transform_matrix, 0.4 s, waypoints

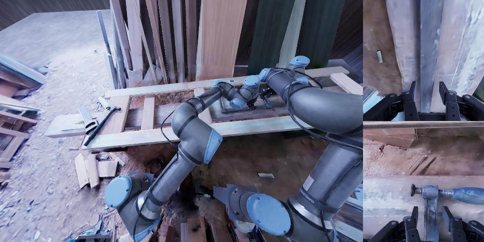R 738 -564 36, 5 2 -100, 20 -98 -1, 49. L 628 -426 35, 13 -37 -92, 98 20 6, 47. Camera 76 -2 758, 47 11 -88, 11 -99 -7
right matrix: 0.978 0.200 0.054 0.738 0.199 -0.980 0.018 -0.564 0.057 -0.007 -0.998 0.036; gripper: 0.049
left matrix: -0.165 0.977 0.134 0.628 0.905 0.205 -0.374 -0.426 -0.393 0.060 -0.918 0.035; gripper: 0.047

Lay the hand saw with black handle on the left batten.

right matrix: 0.978 0.199 0.054 0.724 0.199 -0.980 0.019 -0.564 0.057 -0.008 -0.998 0.120; gripper: 0.050
left matrix: -0.198 0.971 0.132 0.609 0.904 0.233 -0.360 -0.356 -0.380 0.048 -0.924 0.113
